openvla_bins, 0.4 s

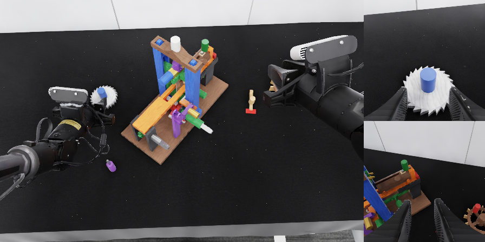R 172 -88 525, -32 -50 80, 94 -28 20, 22. L -220 -50 767, 13 -52 84, 99 13 -8, 41. Camera 704, -2 -47 -88

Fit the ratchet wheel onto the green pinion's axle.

129 152 106 116 130 107 56 128 128 128 128 128 128 105
